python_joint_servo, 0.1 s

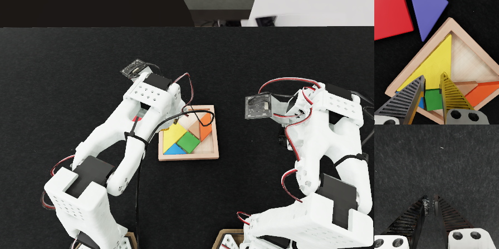R joints 24 7 8 73 21, 202 -203 57, 6 -1 -100, 99 -10 6, 0. L joints 19 20 -8 72 -22, 230 7 48, 10 -4 -99, 66 -75 9, 12. Camera 31 -8 455, 43 -3 -90, -1 -100 2
right.servo_j([0.414, 0.114, 0.139, 1.267, 0.371])
right.gripper.move(0.000)
left.servo_j([0.324, 0.354, -0.145, 1.265, -0.378])
left.gripper.move(0.012)

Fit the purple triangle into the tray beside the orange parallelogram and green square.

left.servo_j([0.201, 0.456, -0.307, 1.322, -0.523])
left.gripper.move(0.008)
